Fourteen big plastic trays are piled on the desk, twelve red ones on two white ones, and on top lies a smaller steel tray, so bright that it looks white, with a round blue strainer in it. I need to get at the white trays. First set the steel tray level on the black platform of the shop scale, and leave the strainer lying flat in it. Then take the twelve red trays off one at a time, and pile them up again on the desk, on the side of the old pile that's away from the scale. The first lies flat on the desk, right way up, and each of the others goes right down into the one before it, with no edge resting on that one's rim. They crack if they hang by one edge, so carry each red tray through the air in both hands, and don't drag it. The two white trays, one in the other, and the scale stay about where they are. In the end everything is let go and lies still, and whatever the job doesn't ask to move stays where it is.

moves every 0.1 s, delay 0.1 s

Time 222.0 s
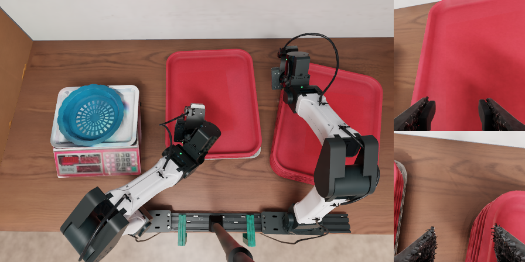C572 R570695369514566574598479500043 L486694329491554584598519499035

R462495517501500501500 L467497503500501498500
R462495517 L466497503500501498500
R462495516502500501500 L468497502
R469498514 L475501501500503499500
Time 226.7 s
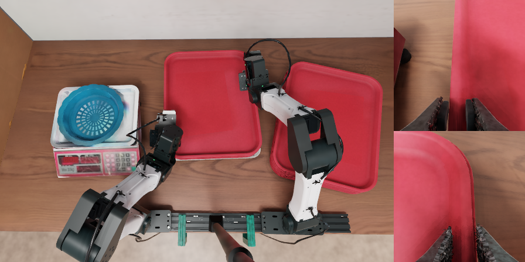C572 R547711375509570570598483504016 L465705328489558581599517501014

R504423512510501498490 L505444512507500499490
R508428511512501497490 L508452513509500499490
R513436508510501497490 L512458511507501499490
R527443502509502497490 L522464509506502499490
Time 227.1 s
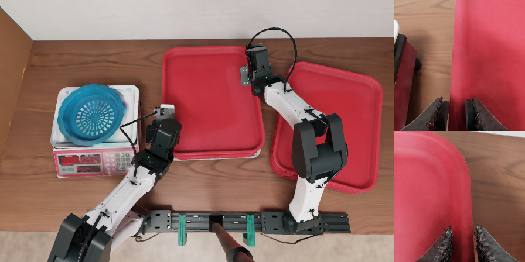C572 R547703375509571569598483505016 L465697328489559580599517500013

R537443500511503497490 L533467508508502499490
R544447496511503497490 L541471507508503499490
R548456492510503497490 L544479506506503499490
R547464491509503497490 L543483504505502499490
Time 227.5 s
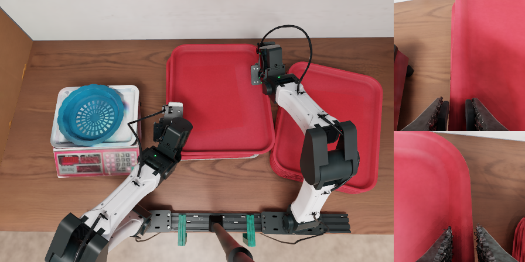C572 R557698373512571570598483501016 L474692328492557581599517497013

R546466491508503497490 L543485503505502499490
R545464492509502497490 L543485504506502499490
R545462493509502497490 L543484504506502499490
R545462492509502497490 L543485503505502499490
